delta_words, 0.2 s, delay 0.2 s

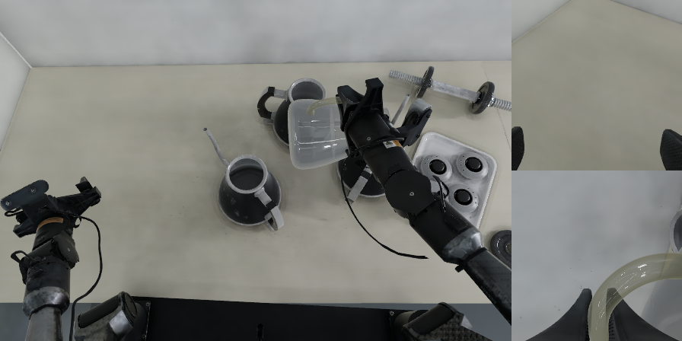R 143 525 371, -28 22 93, -1 97 -24, 11. L -435 689 249, -39 57 72, 88 0 48, 98. Camera 869, -3 92 40, 100 3 0

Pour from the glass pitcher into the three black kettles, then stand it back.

R right 9 up 26 away 8 tipaway 6 cw 2 tipright 3 close 11 L right 0 tipaway 0 open 1
